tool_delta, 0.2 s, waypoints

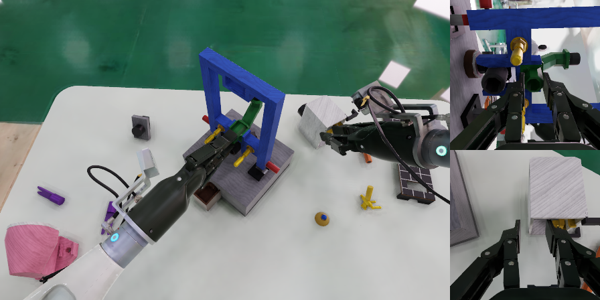R 232 558 351, -32 74 58, 87 0 49, 30. L -4 478 289, 66 0 75, 1 -100 -1, 22. Camera 651, -3 87 49, 100 3 0

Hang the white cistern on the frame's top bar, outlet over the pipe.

R501499511500500499499 L500500500500500500488
